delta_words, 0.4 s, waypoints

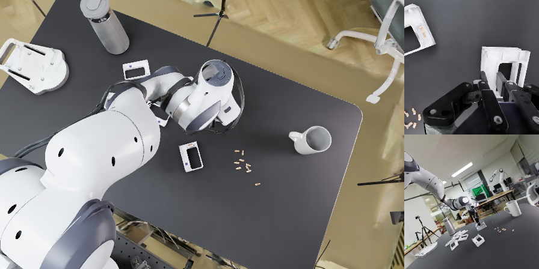R 33 908 258, 0 100 0, 9 0 100, 21. Camera 964, 0 98 20, 100 0 0

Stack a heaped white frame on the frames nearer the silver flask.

R down 10 tipaway 0 close 20
